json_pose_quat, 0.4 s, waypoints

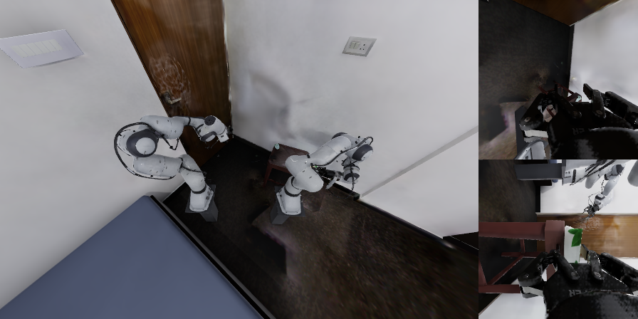R 242 -599 93, 29 96 -3, 2 3 100, 55. L 381 129 342, 48 -27 -84, 73 -41 55, 65. Camera -457 5 1114, 62 4 -79, 4 -100 -2
{"right": {"position": [0.242, -0.599, 0.093], "rotation": [0.101, 0.109, 0.710, 0.688], "gripper": 0.055}, "left": {"position": [0.381, 0.129, 0.342], "rotation": [0.247, 0.826, 0.485, 0.145], "gripper": 0.065}}

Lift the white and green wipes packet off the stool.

{"right": {"position": [0.243, -0.600, 0.096], "rotation": [0.102, 0.108, 0.716, 0.682], "gripper": 0.005}, "left": {"position": [0.382, 0.129, 0.342], "rotation": [0.247, 0.826, 0.486, 0.145], "gripper": 0.066}}
